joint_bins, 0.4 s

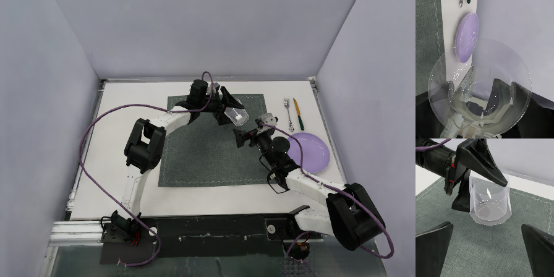R joints 25 71 23 47 0 -3, 348 -141 190, 90 43 -2, 43 -90 1, 91. L joints -30 132 101 4 48 -77, 429 -109 162, 15 -94 -30, 16 -28 95, 77. Camera -156 27 953, 51 -2 -86, -2 -100 1

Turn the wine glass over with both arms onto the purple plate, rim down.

128 128 128 128 128 128 254 128 128 128 127 128 129 126
